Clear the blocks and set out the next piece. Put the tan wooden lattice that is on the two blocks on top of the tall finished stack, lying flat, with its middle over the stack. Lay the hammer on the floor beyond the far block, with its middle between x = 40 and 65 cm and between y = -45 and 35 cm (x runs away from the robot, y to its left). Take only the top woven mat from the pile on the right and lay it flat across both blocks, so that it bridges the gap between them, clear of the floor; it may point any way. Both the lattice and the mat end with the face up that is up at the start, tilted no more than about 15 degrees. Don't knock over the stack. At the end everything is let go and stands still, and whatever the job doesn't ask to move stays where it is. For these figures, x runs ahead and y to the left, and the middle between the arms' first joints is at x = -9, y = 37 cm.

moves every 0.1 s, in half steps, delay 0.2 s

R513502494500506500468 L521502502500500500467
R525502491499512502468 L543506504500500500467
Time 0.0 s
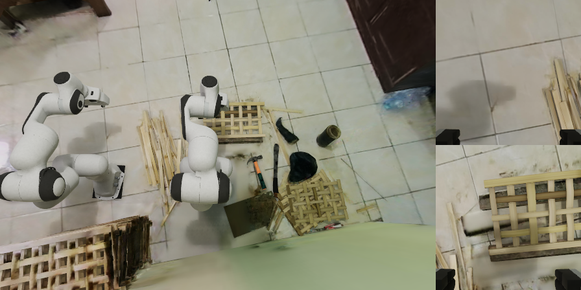C575 R493814383497600495599502490079e486724272 L340810393501600499600499498078e335725278

R543504485499518502485 L573510505500500500483
R556506477497524503506 L594514507501498498505
R565508472497528503500 L604518509499498497506
R550508472497522501500 L579520507
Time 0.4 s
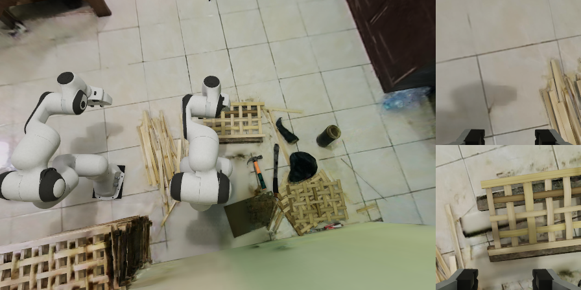C575 R497814383496600496599504485046e486724272 L347810393500600501600500497047e335725278

R551510469496524500500 L577524511
R553512465496526500500 L582524515496496499500
R561512460494528500500 L597524517496496499500
R553512463494524498500 L587522515494496498500
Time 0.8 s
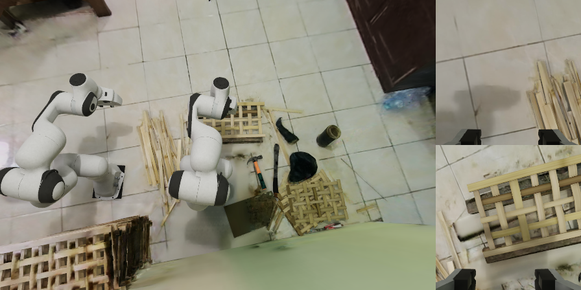C575 R504814382493600496597506475046e485724272 L357811393500600502600500496045e335724279

R556512462494524498500 L588522516494496498500
R558512463494526500500 L592522517495496496500
R564512459494528500500 L600524518495496496500
R553512463496524500500 L587522515495496496500
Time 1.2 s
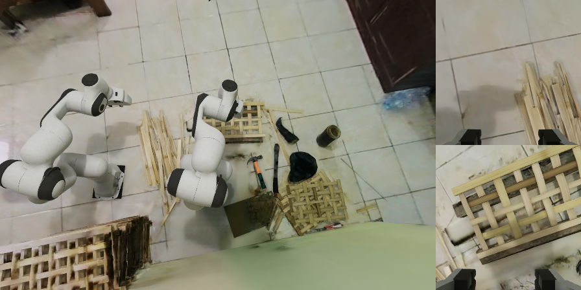C575 R512815378491600495592507462046e483724272 L370813394499600503600501497045e336722285

R555512464494526500500 L589524514494496498500
R555514464494526500500 L594524513494496498500
R562516462492528499500 L604524515494496498500
R552516467492524499500 L590524512493496495500
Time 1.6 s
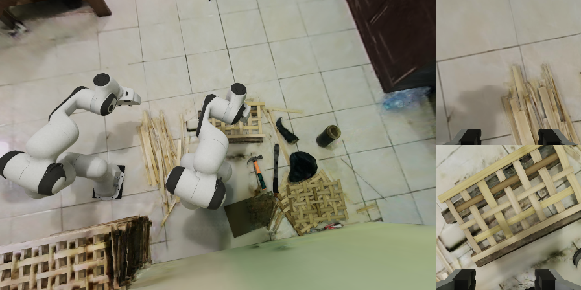C575 R520816375489599496587508451046e482725272 L382814395499600504600501497045e338720291

R554518466491526501500 L592524513493496495500
R556520466491526501500 L596526514493496495500
R562520464490528503500 L604526515495496496500
R553520469490524503500 L590524512494498498500
